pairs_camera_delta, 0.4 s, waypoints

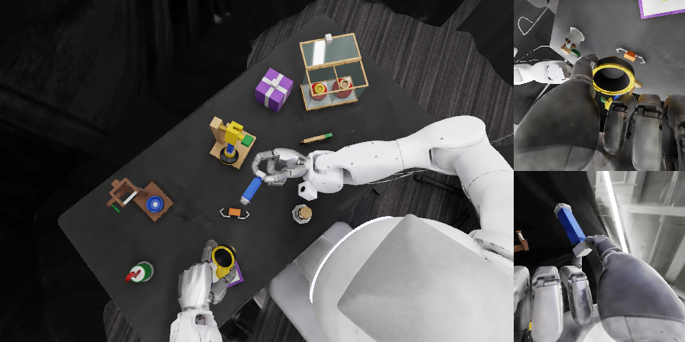R 12 12 755, -62 45 -64, 78 42 -47, 20, tips -42 -83 196, -42 -109 196, -22 -77 98, -3 -78 93, 16 -85 82. L -93 244 825, 39 -20 90, -68 -72 13, 66, tips -56 56 200, -58 134 199, -28 75 100, -8 77 94, 9 86 86. Camera 996, 0 -19 -98

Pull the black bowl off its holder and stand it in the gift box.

R: position x=+0 y=+0 z=+0 rotation rx=-0.1 ry=+0.0 rz=+0.0 grip=-15 thumb thumb_x=+0 thumb_y=+0 thumb_z=+0 | L: position x=-14 y=+51 z=+42 rotation rx=-15.2 ry=-17.2 rz=+12.1 grip=-13 thumb thumb_x=+0 thumb_y=+0 thumb_z=+0
